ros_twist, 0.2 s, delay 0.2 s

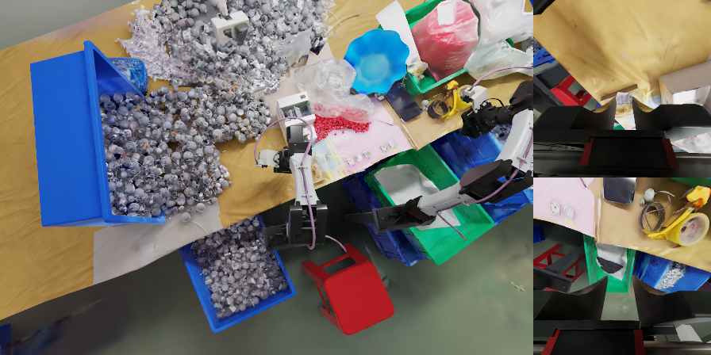R 279 -455 190, 30 13 -95, 51 -86 5, 50. L 262 193 80, 5 20 -98, 98 -19 1, 31. Camera 67 323 1117, 16 -2 -99, -16 -99 0

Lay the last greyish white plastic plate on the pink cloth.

right_twist: {linear: {x: -0.002, y: 0.000, z: -0.001}, angular: {x: 0.00, y: 0.00, z: 0.00}}
right_gripper: {position: 0.050}
left_twist: {linear: {x: 0.015, y: -0.103, z: 0.011}, angular: {x: -0.04, y: 0.02, z: -0.71}}
left_gripper: {position: 0.021}
